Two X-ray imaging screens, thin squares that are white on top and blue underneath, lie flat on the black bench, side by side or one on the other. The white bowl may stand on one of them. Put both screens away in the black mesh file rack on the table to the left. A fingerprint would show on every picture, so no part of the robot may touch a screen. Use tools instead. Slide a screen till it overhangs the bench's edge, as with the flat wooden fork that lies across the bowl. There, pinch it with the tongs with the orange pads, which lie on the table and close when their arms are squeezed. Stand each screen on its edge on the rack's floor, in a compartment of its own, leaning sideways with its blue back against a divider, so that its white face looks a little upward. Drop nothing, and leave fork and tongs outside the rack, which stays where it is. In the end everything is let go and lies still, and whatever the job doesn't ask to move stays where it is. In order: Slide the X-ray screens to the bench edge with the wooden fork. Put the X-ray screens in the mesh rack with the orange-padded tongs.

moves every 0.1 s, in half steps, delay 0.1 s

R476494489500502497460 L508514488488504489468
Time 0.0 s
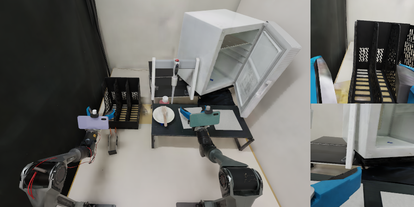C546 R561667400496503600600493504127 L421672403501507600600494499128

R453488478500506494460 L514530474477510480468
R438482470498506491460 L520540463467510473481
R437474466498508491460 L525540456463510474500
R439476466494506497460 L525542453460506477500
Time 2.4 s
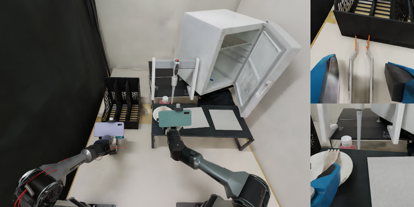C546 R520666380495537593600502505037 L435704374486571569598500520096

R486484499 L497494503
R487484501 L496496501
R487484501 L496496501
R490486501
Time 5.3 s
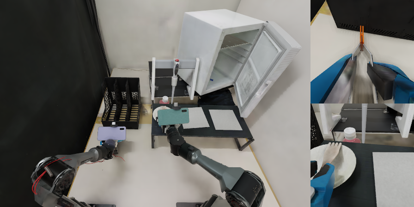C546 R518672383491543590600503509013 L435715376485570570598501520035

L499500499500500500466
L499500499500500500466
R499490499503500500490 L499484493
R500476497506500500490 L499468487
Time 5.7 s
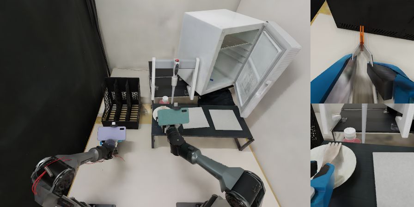C546 R517672383491543590600503509013 L435715376485570570598501519035

R501466499508500500490 L499452484
R501454499511500501490 L501440486
R506444500514502501490 L502434490
R507438502515502502490 L503430492
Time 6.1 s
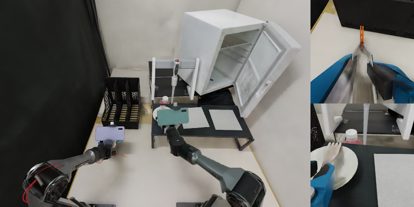C546 R517670383490541591599502510013 L434710372485572568598501520035

R507448502513502502490 L504444499
R506458503510502502490 L504462504
R504466502507502502490 L504474507
R504468502506502503490 L505476509
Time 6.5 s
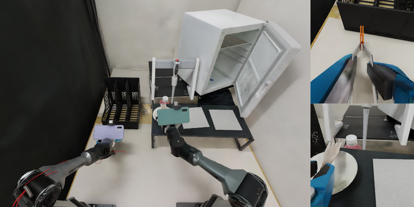C546 R517667383490539592599501510013 L434706370484572568598502520035

R504470502507502502490 L507476510
R504470502506502503490 L507476510
R504476502 L505480509
R503484503 L503488506
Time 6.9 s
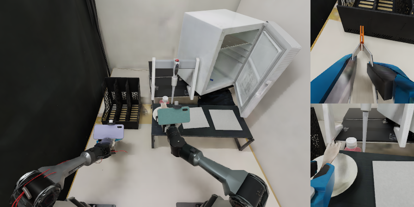C546 R517664383490536593600502510013 L434704371485571569598501520035

R503494500 L503494503
hold
hold
hold
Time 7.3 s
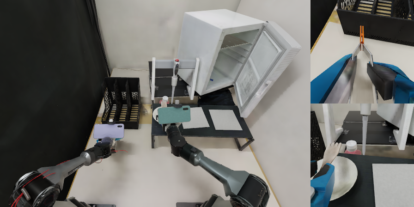C546 R517663383490536593600503509013 L435703372485570570598501520035

hold
hold
R514498506505492488490
R528496513508484474490
R536498516511476461490
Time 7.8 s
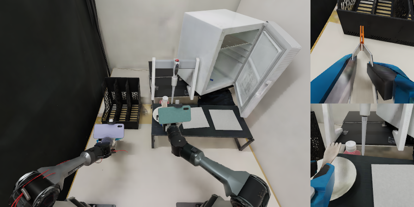C546 R520662384490534593599498511013 L435703372485570570598501520035

R535500517511472455490
R535502517509472454490
R533502516507472454490
R535504515505472452490
